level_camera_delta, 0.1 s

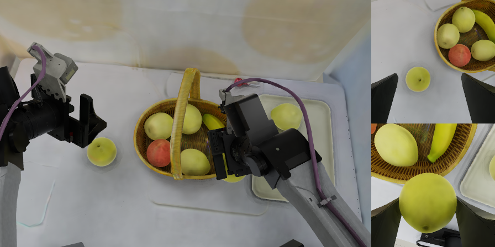R 117 714 215, -17 92 36, 96 8 25, 68. L -194 623 290, 51 58 64, 85 -19 -50, 87. Camera 864, 2 92 40, 100 -2 0

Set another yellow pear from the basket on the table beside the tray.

R512505472505499492486 L500498499501500500501
